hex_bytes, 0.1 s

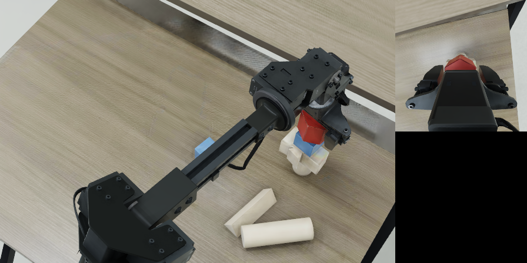R 150 709 403, 14 98 14, 69 1 -73, 56. Camera 844, 0 88 48, 100 0 0

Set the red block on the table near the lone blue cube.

8017FB802800800800000
